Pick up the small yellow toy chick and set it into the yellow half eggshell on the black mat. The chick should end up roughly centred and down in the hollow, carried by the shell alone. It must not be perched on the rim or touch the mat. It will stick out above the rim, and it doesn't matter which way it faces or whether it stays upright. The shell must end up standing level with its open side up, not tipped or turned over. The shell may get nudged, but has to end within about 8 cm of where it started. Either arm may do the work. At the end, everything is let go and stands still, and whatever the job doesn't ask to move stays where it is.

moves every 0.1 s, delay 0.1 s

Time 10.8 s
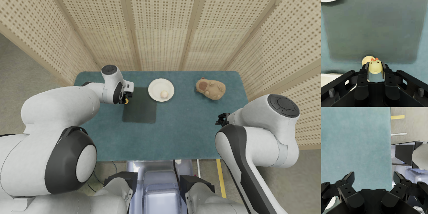C568 R575651276500600497493497400085e565564160 L444702344497600502499502400025e442570248

L494507510498501497490
L497504509498502497490
L497504508499502497490
L497505508499502497490
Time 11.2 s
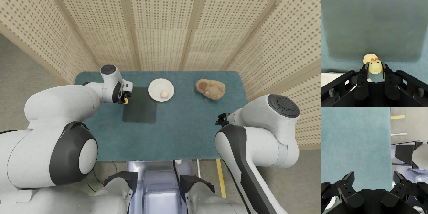C568 R575651276500600497493497400085e565564160 L441704345497600501499501400025e441571251

L497506508499501497490
L497506508499501497490
L498505508499501497490
L500503507499501497490
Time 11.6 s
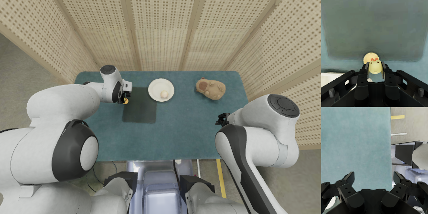C568 R575651276500600497493497400085e565564160 L440706346497600500499500400025e441572252

L501501506500502497490
L501500506500502497490
L501499505500502497490
L501499505500501497490
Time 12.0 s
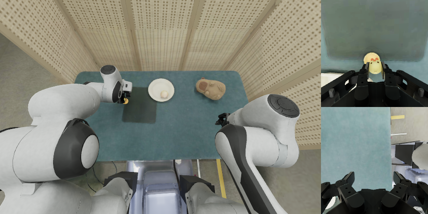C568 R575651276500600497493497400085e565564160 L440707346497600500499500400025e441573253

L501499504499501497490
L501500503
L502500501
L503500499
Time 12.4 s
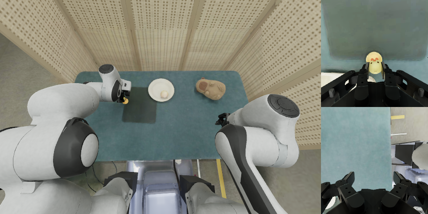C568 R575651276500600497493497400085e565564160 L440706348499600501498501400025e440573253

L503500498
L502499498
hold
hold
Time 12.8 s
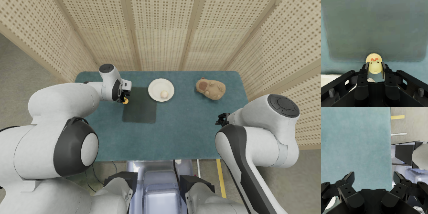C568 R575651276500600497493497400085e565564160 L440707348500600500497500400025e440574254

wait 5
L499505501
L498510502
L498514503
L498515504
